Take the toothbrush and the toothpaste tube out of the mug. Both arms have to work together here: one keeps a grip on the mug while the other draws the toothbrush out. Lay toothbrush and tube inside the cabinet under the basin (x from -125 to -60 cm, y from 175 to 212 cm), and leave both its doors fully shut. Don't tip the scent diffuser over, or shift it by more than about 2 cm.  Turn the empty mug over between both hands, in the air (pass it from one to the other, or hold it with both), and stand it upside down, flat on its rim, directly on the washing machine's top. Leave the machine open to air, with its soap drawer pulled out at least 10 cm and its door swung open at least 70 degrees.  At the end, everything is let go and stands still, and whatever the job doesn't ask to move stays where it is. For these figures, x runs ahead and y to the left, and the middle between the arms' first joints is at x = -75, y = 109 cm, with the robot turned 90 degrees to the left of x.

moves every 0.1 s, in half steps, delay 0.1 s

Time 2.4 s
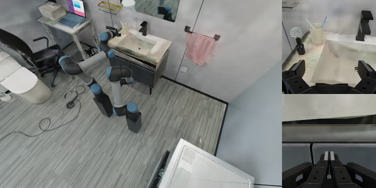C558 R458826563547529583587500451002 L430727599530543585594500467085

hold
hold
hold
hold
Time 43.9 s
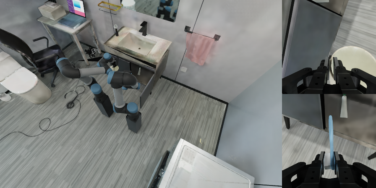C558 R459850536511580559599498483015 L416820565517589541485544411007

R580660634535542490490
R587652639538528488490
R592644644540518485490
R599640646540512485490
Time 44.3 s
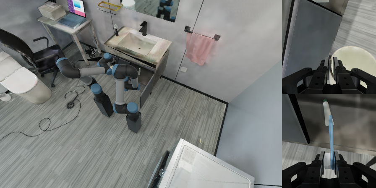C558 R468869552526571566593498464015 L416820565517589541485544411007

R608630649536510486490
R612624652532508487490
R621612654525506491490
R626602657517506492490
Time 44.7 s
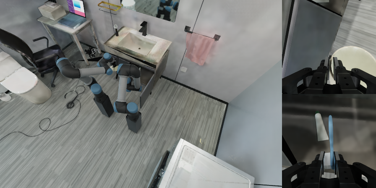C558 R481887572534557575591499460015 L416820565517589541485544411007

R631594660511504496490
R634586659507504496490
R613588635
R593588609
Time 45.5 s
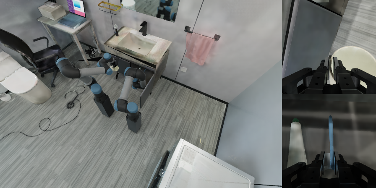C558 R503906599536552577591500457015 L416820565517589541485544411007

R510534510
R508520507
R505512503
R505506503
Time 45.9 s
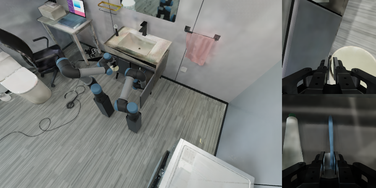C558 R504911601537552577591500457015 L416820565517589541485544411007

R502504502
hold
hold
hold
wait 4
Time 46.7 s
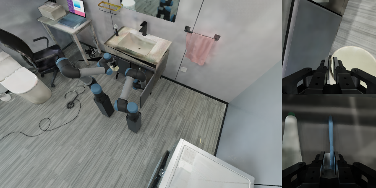C558 R505912601537552577591499458015 L416820565517589541485544411007

R500498500500500500525
R500498500500500500525
R500498500500500500525
R500498500500500500525
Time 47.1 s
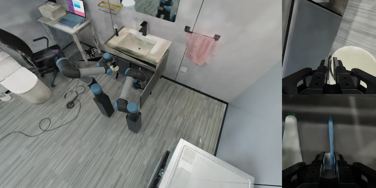C558 R505912601537552577591499458019 L416820565517589541485544411007

R500498500500500500517
hold
hold
hold
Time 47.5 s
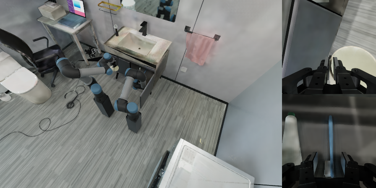C558 R505912601537552577591499458040 L416820565517589541485544411007

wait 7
R493490485
R483480469
R465458442
R448440419
R422418402504498499500
R401402392506498499500
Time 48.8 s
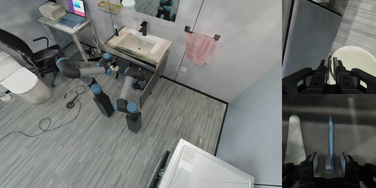C558 R501906594537552577591499458040 L416820565517589541485544411007

R386388387506496499500
R377378385506496499500
R377372383502494500500
R378368379497494503500
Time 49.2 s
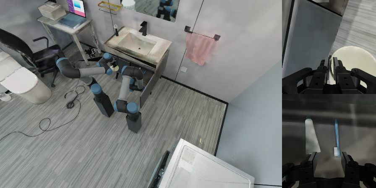C558 R487893580536551579591498459040 L416820565517589541485544411007

R387362375487496507500
R394360369478496511500
R404358365468496515500
R411356362463496516500
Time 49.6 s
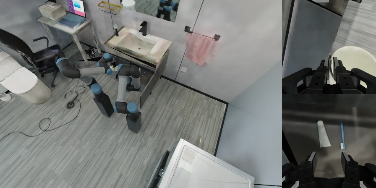C558 R475878568533555577592498461040 L416820565517589541485544411007

R420364364461496517500
R425370369459498517500
R437392387465498516500
R447410405470498515500
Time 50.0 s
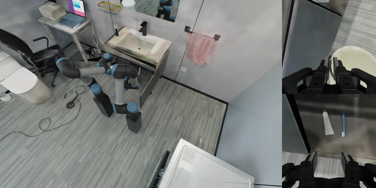C558 R465859551527570566593498464040 L416820565517589541485544411007

R463440434480500510500
R477464458487500507500
R487482476493500504500
R491492488
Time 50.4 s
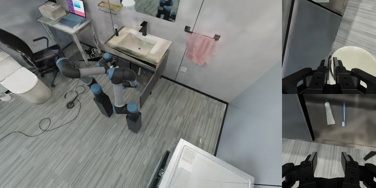C558 R461852543524576560593498464040 L416820565517589541485544411007

R494498493
R495500497
hold
hold
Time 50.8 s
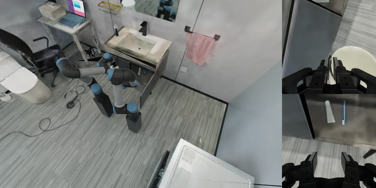C558 R460852542524577559593498464040 L416820565517589541485544411007

hold
hold
hold
R514482481494496501460 L507496503498492492493
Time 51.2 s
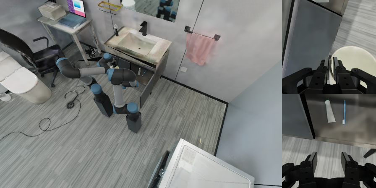C558 R460852542524577559593499464040 L416820565517589541485544411007

R527462462488492503460 L513494505496484482493
R548428426477482505460 L525490511494470471493
R566400398469476507490 L534488515489458459493
R579378375461470508475 L541486520487450450493
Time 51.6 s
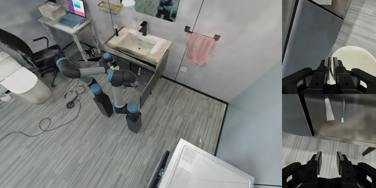C558 R463846537520581555595498468011 L418820565521589541495543410007

R587366361457466509490 L544484523484444444493
R595366351457462509500 L546482525481440439493
R602368345459460509500 L546480525478440437493
R615384342463456508500 L544478525476440436493
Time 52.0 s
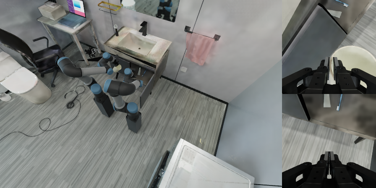C558 R473833523512589544598497480002 L423818567531586541522536409007

R627400340469452507499 L544478523476440436493
R642426341476448503499 L542476524474440434493
R653446344482444502499 L540476522472442435493
R661466347488442501499 L535474521469444433493
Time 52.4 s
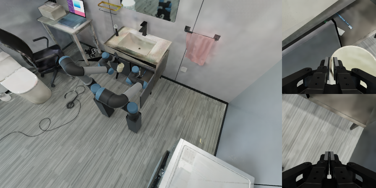C558 R491820502501595530600499502002 L430814570544579543554514417007

R667478352492442500499 L533472520467446433493
R669488353494440499499 L530470518465448434493
R671496355496440499499 L528468516463450432493
R647532374498450498499 L526468515461452433493
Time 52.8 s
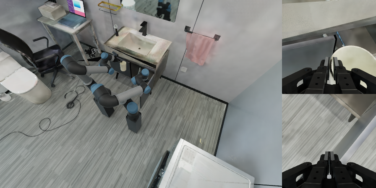C558 R508818486495596526597499522002 L434811572555571544570490429007

R623568396498458498499 L524466515459454431493
R581604429500472500499 L521466514459456431493
R548630457500482500499 L519464512457458432493
R497616488500492500499 L514462509455460432493
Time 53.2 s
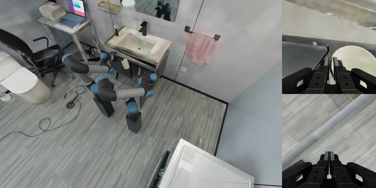C558 R525827473490597524592499540002 L438805574566560545574455450007

R459594511500500500499 L512462508452462430493
R423562533500508500499 L509460502450466431493
R399538546500514500499 L504460501448468429493
R377520565500524500499 L502460498448472429493
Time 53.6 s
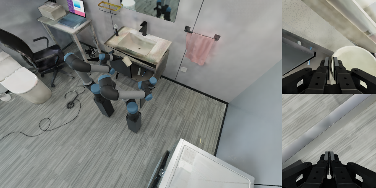C558 R519837475490597524592500540002 L439800575575548545563427473007

R364510580500532500499 L499460494446476430493
R357506598500538500499 L496460491444478430493
R355504613500542500499 L493460487444482430493
R362504628500544500499 L488460482442484431493
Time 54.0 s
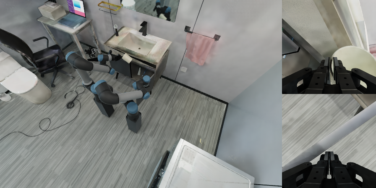C558 R506838483493597524596500529002 L440795575582536544543410494007

R367502641500546500499 L485460479440488431493
R382502654502546500499 L482462475439492433493
R392500664504546499499 L480464472437496434493
R407502676518546498499 L476466464435500434493
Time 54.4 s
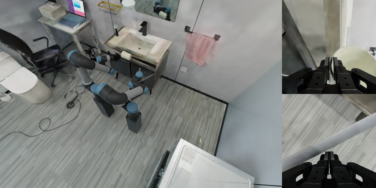C558 R490839499498597525599500511002 L438789572588521542515403518007

R421504683532548497499 L473470459435504436493
R439506691552548495499 L467474452434508439493
R452508696568548492499 L464476448432512439493
R471508690575544488499 L463482442432514443493
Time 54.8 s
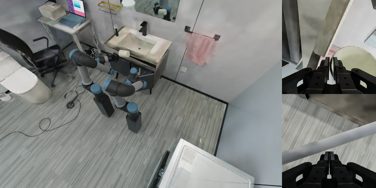C558 R480840521505593535600498491002 L436785568593507537489411544007

R484508683579542485499 L463486441433518447493
R498506662572538484499 L463492441439520452493
R506504644564534484499 L463496441442520457493
R514504622554528484499 L468500447450518466493
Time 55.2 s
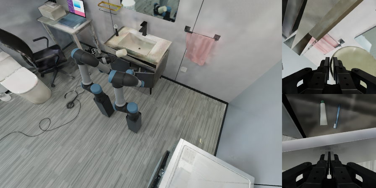C558 R478841543519578560596498473002 L431782561595494530475430567007

R518504604544524486499 L472502455457516472493
R519504588534520489499 L479504468469512480493
R520502575527518490499 L486504481481508488493
R520502563519516492499 L492504490489504494493
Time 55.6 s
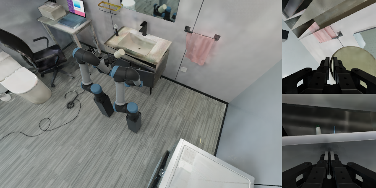C558 R480842557531563572592499461002 L428782555596487525472448581007

R518500555513514493499 L495504495493502497493
R518500547509512496499 L498504498
R517500541505510497499 L498504500
R516500535504510499499 L498504500
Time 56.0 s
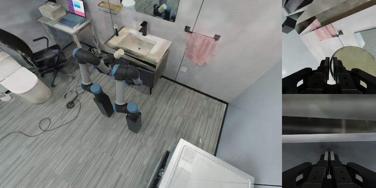C558 R482842563536558573590499456002 L427782554596486524472450582007

R515500532502508500499
R512500526500506500499
R511500522
R508500517
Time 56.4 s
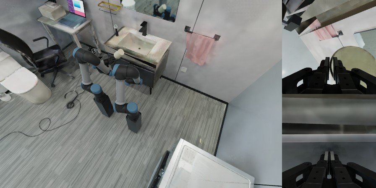C558 R484842567539557572588499453002 L427782554596486524472451582007

R504500511
R504502507
R503502503
R503502503
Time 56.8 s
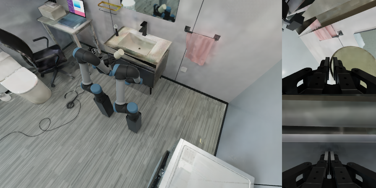C558 R484841568539558572588499453002 L427782554596486524472451582007

hold
hold
R502500502500502500499
hold
R502500502
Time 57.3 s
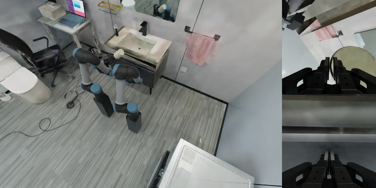C558 R484842568539558572588499453002 L427782554596486524472451582007

hold
R500500502
R501500504
hold
R501500504
hold
R501500504
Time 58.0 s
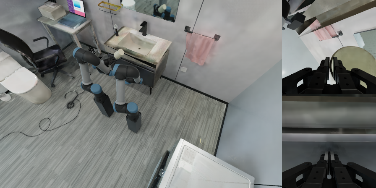C558 R485842569540558572588499452002 L427782554596486524472451582007

R501500504
R501500504
R501500504
R503500503
R503500503
R503500503
R500500500
hold
R500500498
R499498496
R499498494
R498498492
R498498492
R499496494
R499496494
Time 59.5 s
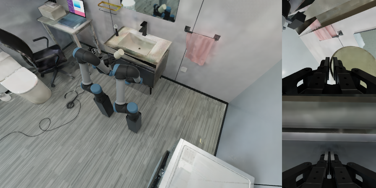C558 R485842569539558571588499452002 L427782554596486524472451582007

R499496496
R499496496
R500496498
R487492478500500500540
R477490458500500500540
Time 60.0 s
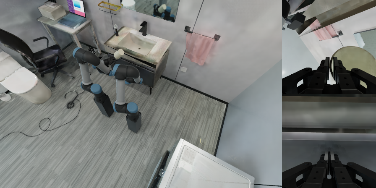C558 R485841568539558572588499452002 L427782554596486524472451582007

R466462428500488500540
R460434400502476500540
R475390393502450502540
R491354391502430502540
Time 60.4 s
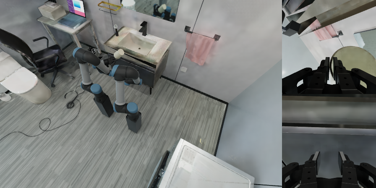C558 R481837561536558573590500456036 L427782554596486524472451582007

R504328397504414501540
R513312399504404501540
R505302409506396501531
R497294419506392501517
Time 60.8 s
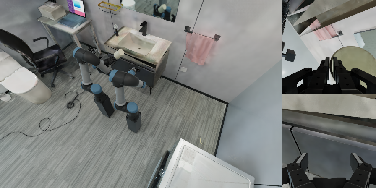C558 R481818549510558581599501487075 L427782554596486524472451582007

R473288442509392502500
R453282463509392502500
R432278488511394504500
R417276504509394504500
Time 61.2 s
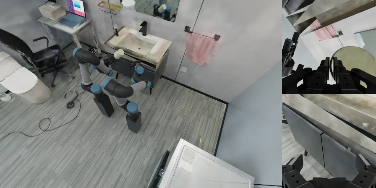C558 R479795541474557578595502530085 L427782554596486524472451582007

R405272516509392504500
R396268522509390504500
R387266528509388504500
R378266532509386504500
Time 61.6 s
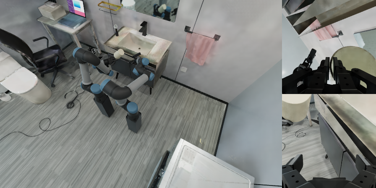C558 R470771543443555562574502567085 L427782554596486524472451582007

R369316538507404503500
R360366544507422503500
R372418542505442503500
R393466537503464503500
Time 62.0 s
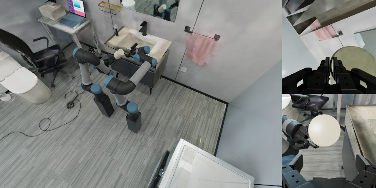C558 R455751547425553539546500589085 L427782554596486524472451582007

R430492527502482502500
R457502519500490500500
R478504513
R490502508
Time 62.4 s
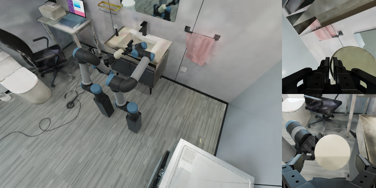C558 R448750550422552534539500592085 L427782554596486524472451582007

R497502507
R499500506
R501500504
hold
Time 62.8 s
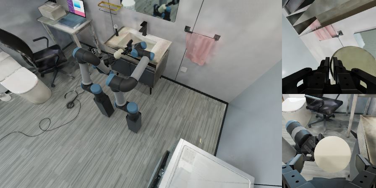C558 R447750551421552533539500592085 L427782554596486524472451582007

hold
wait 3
R495506503
R488512509
R477522517500502502500
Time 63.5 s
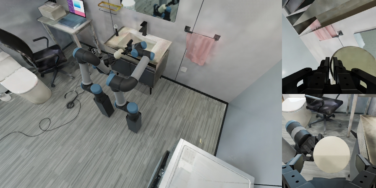C558 R447750551421552533539500592085 L427782554596486524472451582007

R468532523
R464536524
R462540523
R463540518
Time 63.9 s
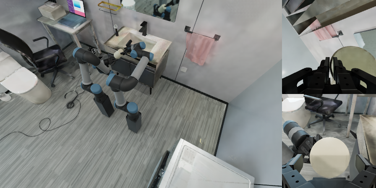C558 R444753553421552533539500592085 L427782554596486524472451582007

R465540516
R468538513
R470536513
R473530510
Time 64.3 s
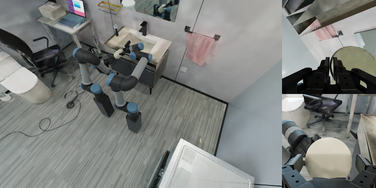C558 R439757555421552534539500592085 L427782554596486524472451582007

R477526509
R485520505
R490514502
R494510501
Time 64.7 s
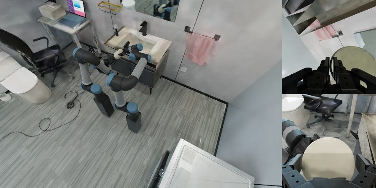C558 R437760557421552534539500592085 L427782554596486524472451582007

R496508499
R498506498
R498504498
R500504500
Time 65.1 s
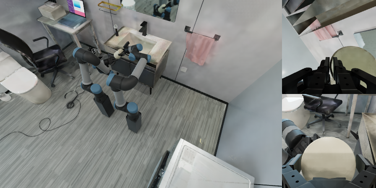C558 R436761557421552534539500592085 L427782554596486524472451582007

hold
hold
R500500500500500500460
R500500500502500500460
